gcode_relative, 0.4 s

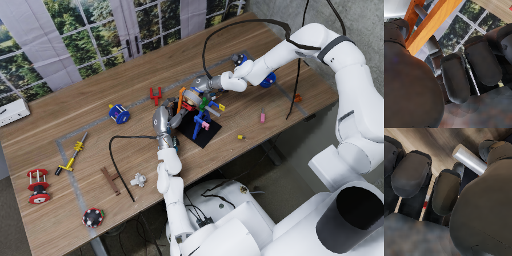R 596 -128 31, 5 -1 -100, -97 -24 -5, 27, tips -58 -136 235, -56 -171 236, -24 -130 145, -1 -129 144, 15 -131 138. L 570 -34 134, 27 -93 -26, 96 27 1, 24, tips -54 152 221, -54 184 220, -26 152 124, -7 162 127, 13 158 114. Camera -15 290 1093, 42 -27 -87, -54 -84 0

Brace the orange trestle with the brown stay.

T1 G91 G1 X0.7 Y-0.5 Z4.0 A0.0 B0.0 C0.0 S29.2
T2 G91 G1 X-2.0 Y5.2 Z0.7 A0.1 B0.1 C0.1 S26.6
